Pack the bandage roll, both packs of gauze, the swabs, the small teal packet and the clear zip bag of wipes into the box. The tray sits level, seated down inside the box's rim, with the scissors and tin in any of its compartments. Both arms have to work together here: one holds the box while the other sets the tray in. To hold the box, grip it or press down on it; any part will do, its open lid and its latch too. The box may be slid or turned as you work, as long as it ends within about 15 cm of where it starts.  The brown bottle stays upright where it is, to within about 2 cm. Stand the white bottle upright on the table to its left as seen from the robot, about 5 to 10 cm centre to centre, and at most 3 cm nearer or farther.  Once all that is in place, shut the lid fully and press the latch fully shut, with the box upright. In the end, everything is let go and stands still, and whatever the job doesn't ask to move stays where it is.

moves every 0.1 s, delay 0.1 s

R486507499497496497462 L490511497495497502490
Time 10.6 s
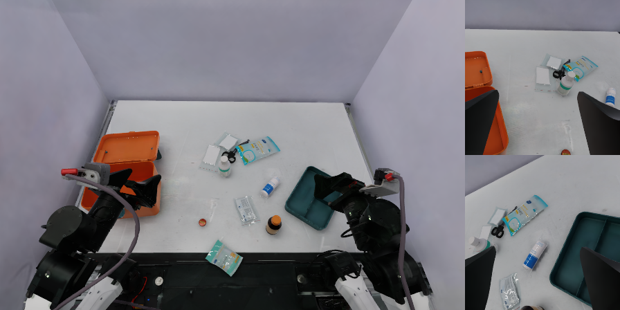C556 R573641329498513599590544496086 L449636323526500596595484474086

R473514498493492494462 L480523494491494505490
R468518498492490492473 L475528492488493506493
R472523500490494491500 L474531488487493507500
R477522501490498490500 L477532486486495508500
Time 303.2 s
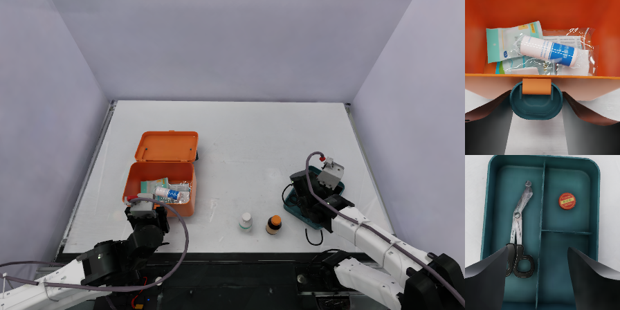C556 R577685342543554572586500448059 L447685318496534594600504503049

R507485507507505496500 L498501499
R505489505505503497500 L498501499
R503493503502502498500 L498501499
R501496502 L498501499
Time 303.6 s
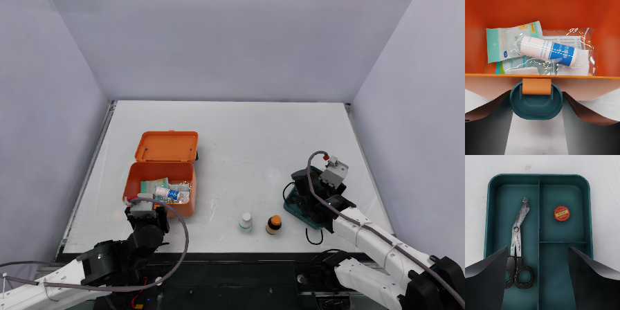C556 R579681344548548574583501445059 L447685318496534594600504503049

L498501499
L498501499
R500503498 L498501499
R500504498 L498501499
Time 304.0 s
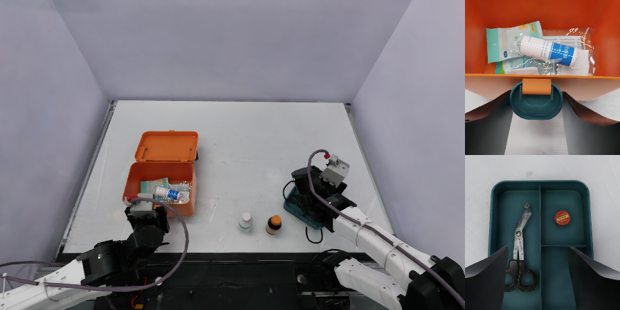C556 R579680345549546574583502444059 L447685318496534594600504503049

R500503498 L498501499
R500503498 L498501499
R500502498 L498501499
R500502498 L498501499
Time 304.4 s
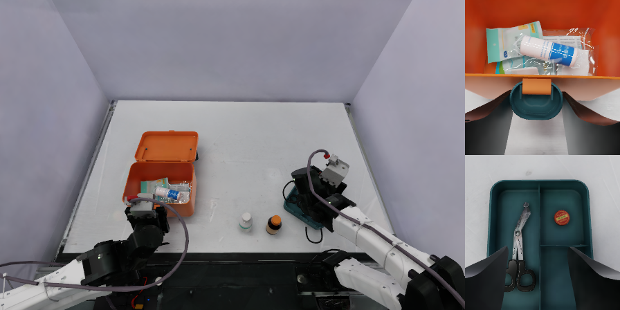C556 R579680345549547574583502444059 L447685318496534594600504503049

R500502499 L498501499
L498501499
L498501499
R498501499 L498501499
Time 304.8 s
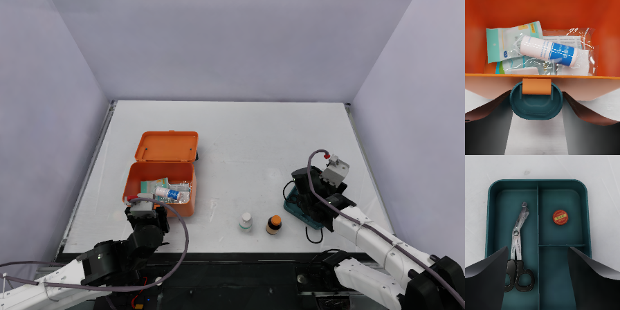C556 R580680344549547573583501444059 L447685318496534594600504503049

R498501499 L498501499
R498512499500499500481 L498501499
R498523499500499500481 L498501499
R498534499500499500486 L498501499
R498539498 L498501499
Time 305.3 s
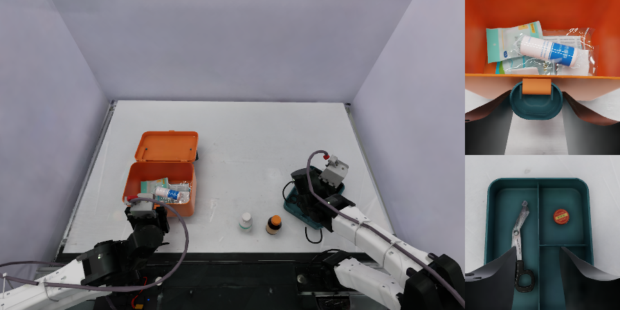C556 R580683344549547573583501444041 L447685318496534594600504503049

R497529500 L498501499
R496520503504499502500 L498501499
R497517503505499502500 L498501499
R498514501504499502500 L498501499
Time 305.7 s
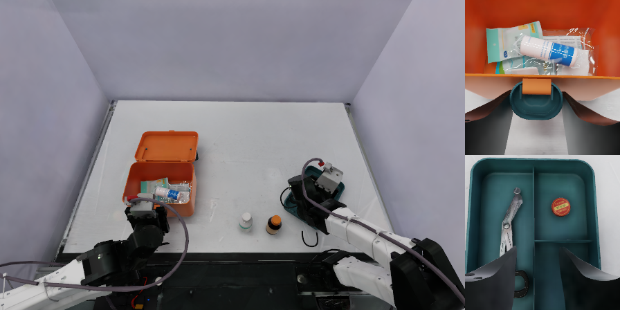C556 R580691344550548572583499444041 L447685318496534594600504503049

R498516500 L498501499
R498514501 L498501499
R498515500 L498501499
R499514498 L498501499
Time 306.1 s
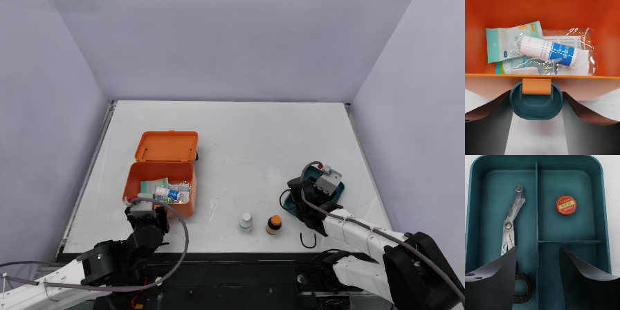C556 R580695344549547573583501444041 L447685318496534594600504503049

R498512498 L498501499
R498512498 L498501499
R499514497 L498501499
R500514497 L498501499
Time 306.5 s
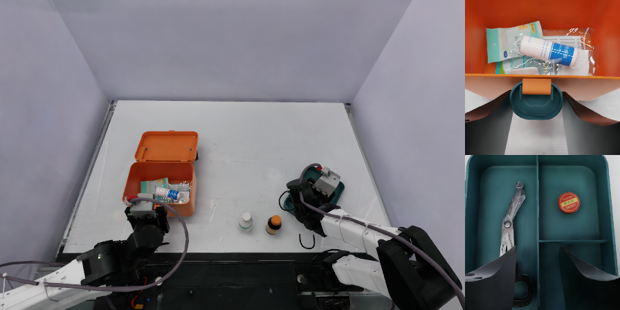C556 R580697345549547573583501444041 L447685318496534594600504503049

R500511497 L498501499
R499508498 L498501499
R499506497 L498501499
R499506496 L498501499
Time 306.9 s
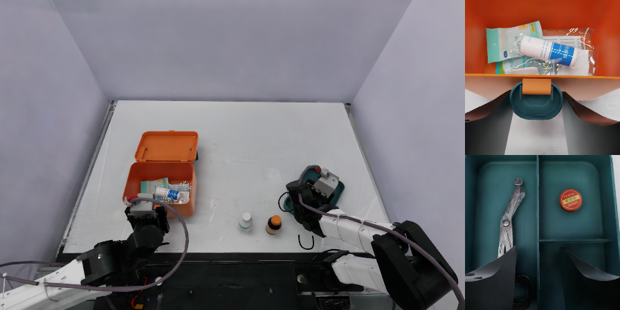C556 R579699345549547573583502444041 L447685318496534594600504503049

R500506495499499500460 L498501499
R500506495499499500460 L498501499
R501505496499500500474 L498501499
R500505496 L498501499
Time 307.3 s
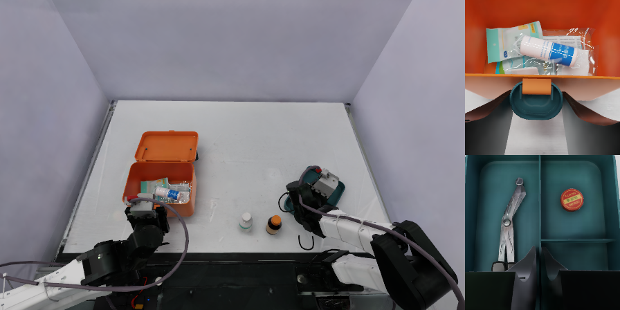C556 R579699345549547574583502444002 L447685318496534594600504503049

R501505496 L498501499
R501505496 L498501499
R501505496 L498501499
R501504496 L498501499
R501504496 L498501499
R501505496 L498501499
R501505496 L498501499
R501504496 L498501499
R501504496 L498501499
R501504496 L498501499
R501493496 L498501499
R501481496 L498501499
R500467496498497499499 L498501499
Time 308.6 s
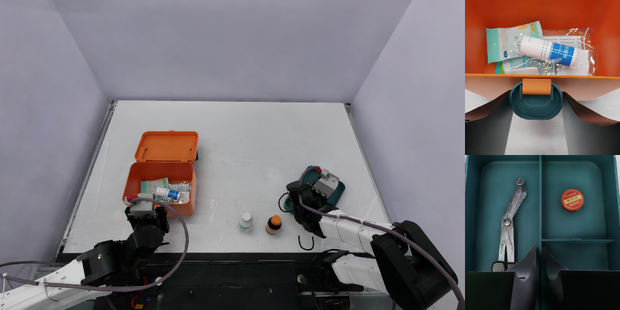C556 R580699344549547574583502444002 L447685318496534594600504503049

R499455500500494499499 L498501499
R496441506502486500499 L498501499
R496434508502480500499 L498501499
R493435507501475499499 L498501499
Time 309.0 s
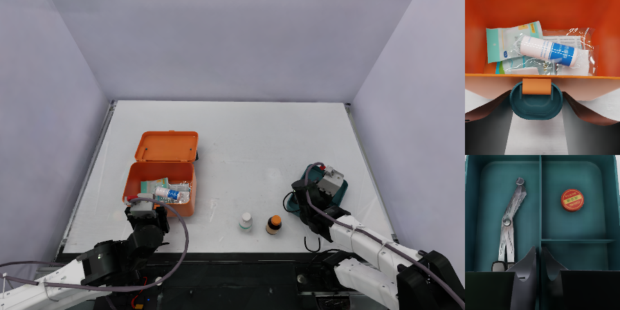C556 R579690342542548577587503451002 L447685318496534594600504503049

R489438507500472498499 L498501499
R479446507499469497499 L498501499
R473451507499467498499 L498501499
R467453507501467499499 L498501499
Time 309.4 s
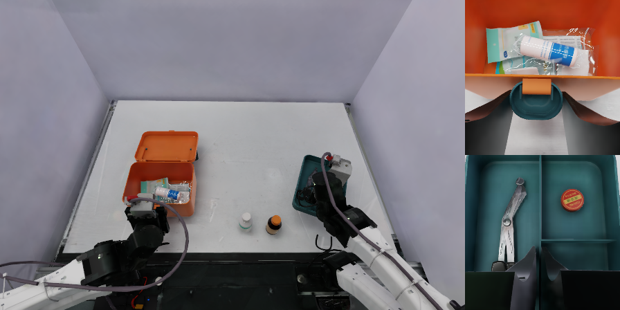C556 R576675343523549584596502473002 L447685318496534594600504503049

R464452508503467500499 L498501499
R461452509505467501499 L498501499
R460451510506468502499 L498501499
R459454510507468502499 L498501499
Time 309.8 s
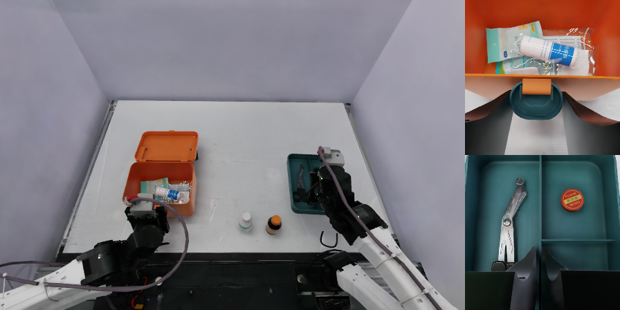C556 R566668343497553585600501502002 L447685318496534594600504503049

R458455510507468502499 L498501499
R457458509508468503499 L498501499
R456459509508467503499 L498501499
R455461509509467504499 L498501499
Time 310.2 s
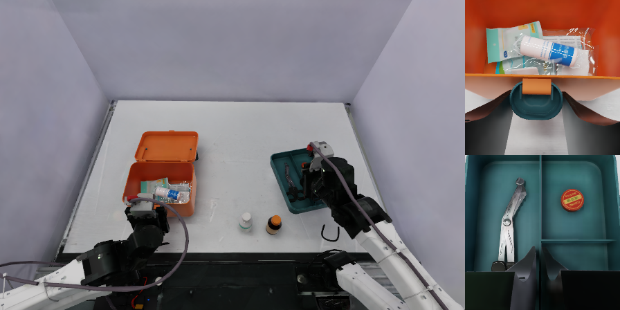C556 R556664343474555579595503530002 L447685318496534594600504503049

R455460508510466505499 L498501499
R454460509510466506499 L498501499
R453460509511466506499 L498501499
R453460509511466506499 L498501499
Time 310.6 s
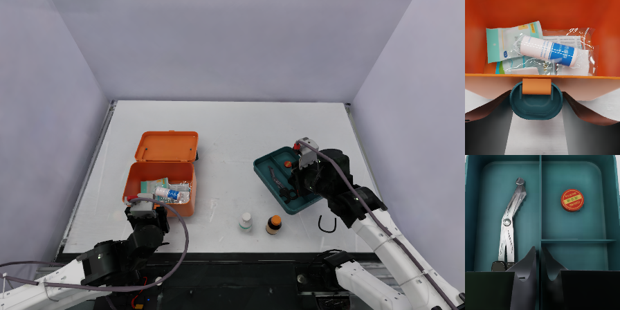C556 R545663342452557567583506555002 L447685318496534594600504503049

R453460509512466507499 L498501499
R453459509512466507499 L498501499
R451460507512465508499 L498501499
R451460506512464508499 L498501499
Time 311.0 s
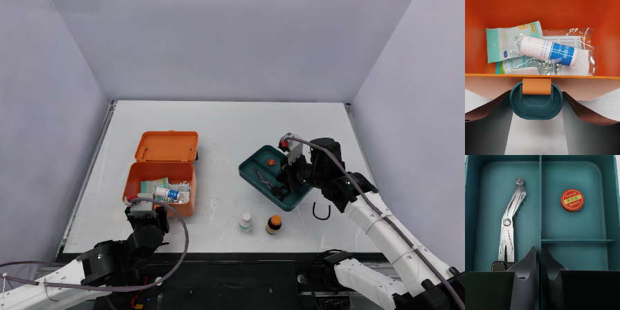C556 R535661343435557551566508575002 L447685318496534594600504503049

R451461504511464508499 L498501499
R452462502511464508499 L498501499
R454464500510465508499 L498501499
R465467498509472508499 L498501499
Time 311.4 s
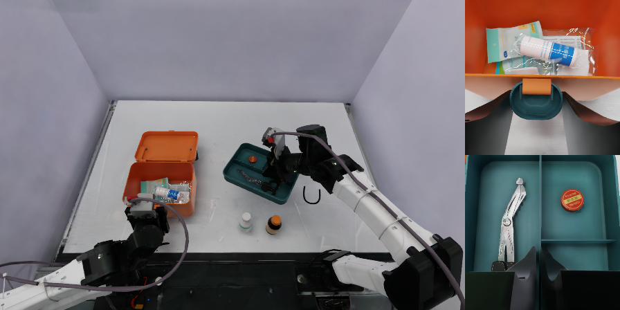C556 R524659344422554530541509591002 L447685318496534594600504503049

R469469497508475508499 L498501499
R472469496507477508499 L498501499
R471469497507477508499 L498501499
R473470497507480508499 L498501499
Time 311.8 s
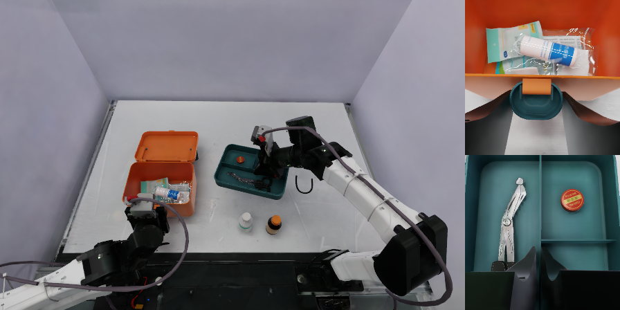C556 R516657345416553513520508598002 L447685318496534594600504503049

R477472495506482508499 L498501499
R480472495505484508499 L498501499
R480471496505485508499 L498501499
R480472496505485508499 L498501499
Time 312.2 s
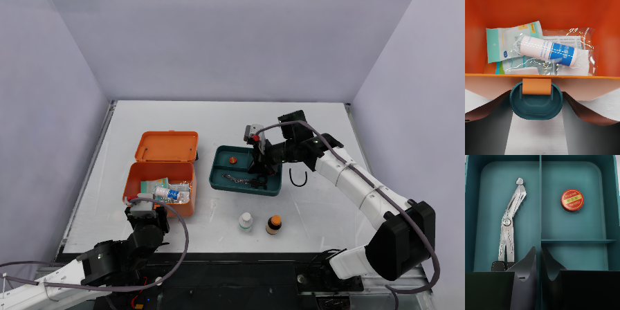C556 R513657344415553505511508599002 L447685318496534594600504503049

R480472495505485508499 L498501499
R482473495504486508499 L498501499
R485473495504489508499 L498501499
R488474495504491508499 L498501499
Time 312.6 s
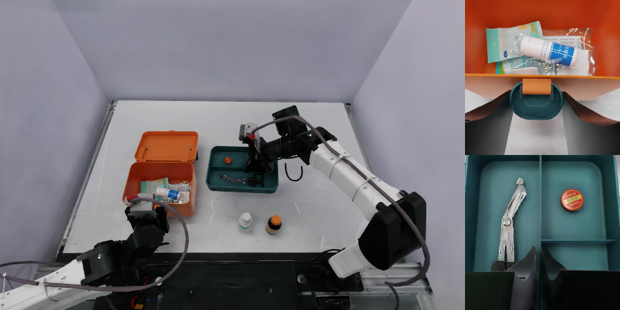C556 R510656345415553498502508600002 L447685318496534594600504503049

R490474494504493508499 L498501499
R489473495504493509499 L498501499
R489473496504494509499 L498501499
R490475496504494508499 L498501499
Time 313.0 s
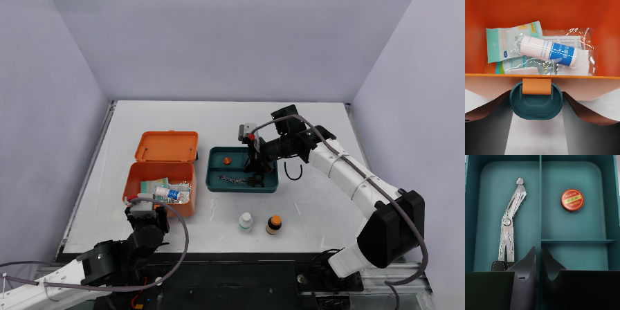C556 R509654344414551496499507600002 L447685318496534594600504503049

R493482496503496506499 L498501499
R496489496502497504499 L498501499
R499494497 L498501499
R500495499 L498501499
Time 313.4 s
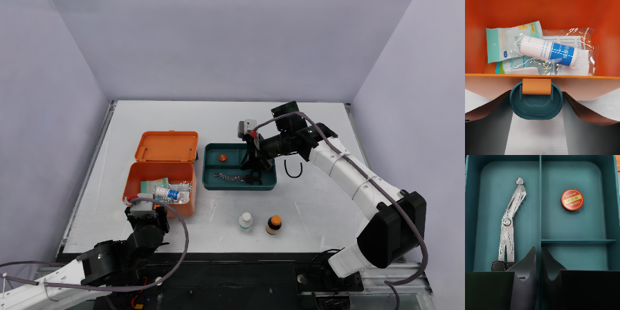C556 R508651343412547493495505600002 L447685318496534594600504503049

R501496500 L498501499
R501497500 L498501499
R501498501 L498501499
L498501499
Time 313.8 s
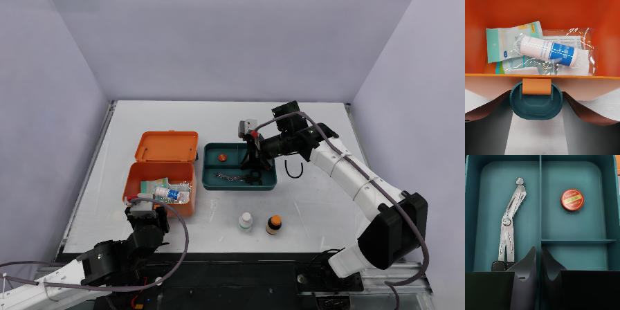C556 R508650343412546493495504600002 L447685318496534594600504503049

R501501501 L498501499
R501502502 L498501499
R501502502 L498501499
R501502502 L498501499
R501502502 L498501499
R501502502 L498501499
R500501501 L498501499
L498501499
L498501499
R501501501 L498501499
R500501501 L498501499
R489501501 L498501499
R477501501 L498501499
R464502502 L498501499
R455502504 L498501499
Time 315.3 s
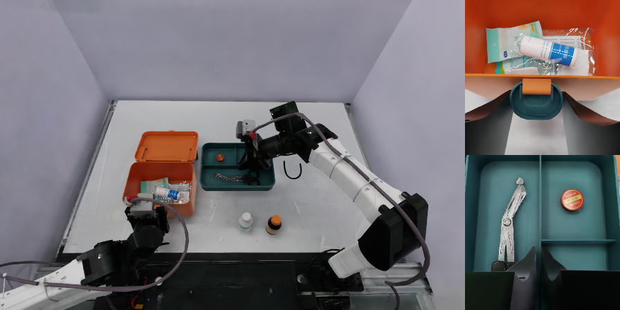C556 R505649341412546492493503600002 L447685318496534594600504503049

R459504508498504499499 L498501499
R459504510498505499499 L498501499
R458503511498506499499 L498501499
R461502511499505499499 L498501499
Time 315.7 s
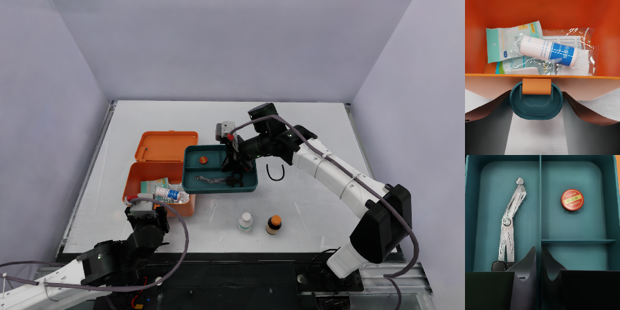C556 R491649340412546490491504600002 L447685318496534594600504503049

R458502510500505500499 L498501499
R457503510500505500499 L498501499
R460502510500505500499 L498501499
R461502510500505500499 L498501499
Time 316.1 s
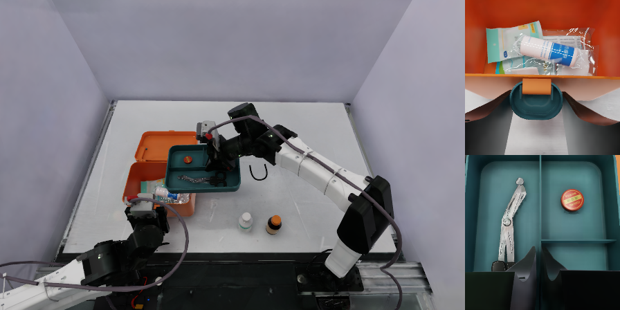C556 R480650340412546490491504599002 L447685318496534594600504503049

R464503509500505500499 L498501499
R466503510501506500499 L498501499
R465503509501505500499 L498501499
R466504508502505500499 L498501499
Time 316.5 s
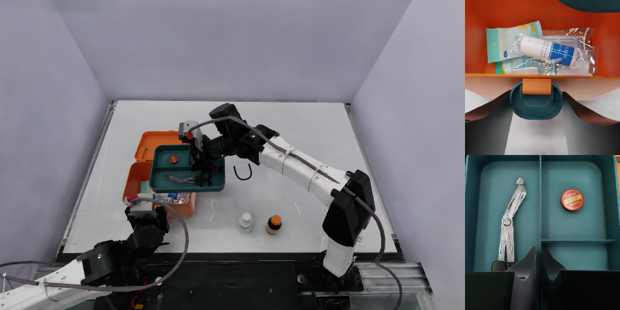C556 R469650341412547490491504600002 L447685318496534594600504503049

R466503509502505500499 L498501499
R466504508502505500499 L498501499
R466504509502505500499 L498501499
R468507508502505500499 L498501499
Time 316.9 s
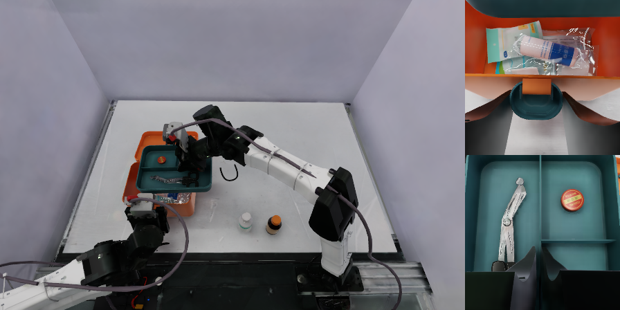C556 R460651341412547491491502600002 L447685318496534594600504503049

R470509508503505500499 L498501499
R475511507503505500499 L498501499
R478511508504504500499 L498501499
R482510508505504501499 L498501499
